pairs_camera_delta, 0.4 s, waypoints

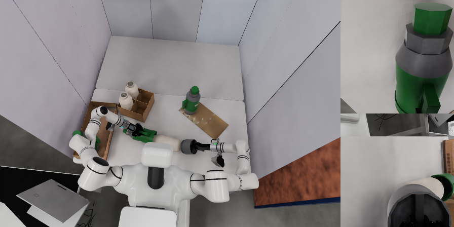R 149 216 1302, -76 8 64, -57 -54 -61, 13. L -181 128 1315, 63 42 65, 29 -91 31, 16. Camera 1354, 2 -46 -89

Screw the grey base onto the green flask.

R: position x=-37 y=-10 z=+4 grip=-13 | L: position x=+3 y=+2 z=+1 rotation rx=+0.0 ry=+0.2 rz=+0.0 grip=-16
